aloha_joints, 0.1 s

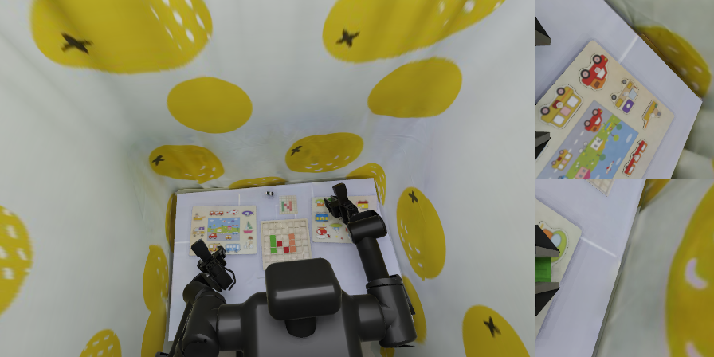R joints 2 -20 4 -119 -8 67 15, 453 -236 63, 62 21 -75, 34 -94 2, 24. L joints 43 28 4 -144 72 30 71, 239 306 91, 47 33 -82, 58 -82 0, 79. Camera 51 57 1249, 41 -1 -91, -7 -100 -2
[0.759, 0.488, 0.075, -2.514, 1.253, 0.530, 1.244, 0.74, 0.035, -0.350, 0.072, -2.073, -0.147, 1.172, 0.256, 0.22]

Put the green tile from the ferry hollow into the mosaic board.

[0.759, 0.488, 0.075, -2.514, 1.253, 0.530, 1.244, 0.75, 0.061, -0.316, 0.153, -2.088, -0.236, 1.119, 0.078, 0.16]
